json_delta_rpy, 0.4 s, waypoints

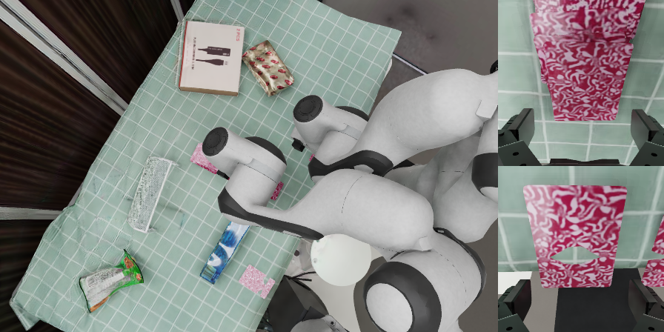R 205 -211 20, -46 -1 -89, 2 -100 0, 74. L 330 -48 30, -46 -3 -89, 9 -100 -1, 74. Camera 328 61 1126, 8 -11 -99, -84 -55 0

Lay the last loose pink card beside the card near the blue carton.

{"right": {"position": {"x": 26.9, "y": -13.1, "z": 36.6}, "rotation": {"roll": -0.2, "pitch": -2.1, "yaw": -1.8}, "grip": 0.88}, "left": {"position": {"x": -2.6, "y": -1.8, "z": -2.6}, "rotation": {"roll": 0.0, "pitch": -0.2, "yaw": 1.9}, "grip": 0.38}}
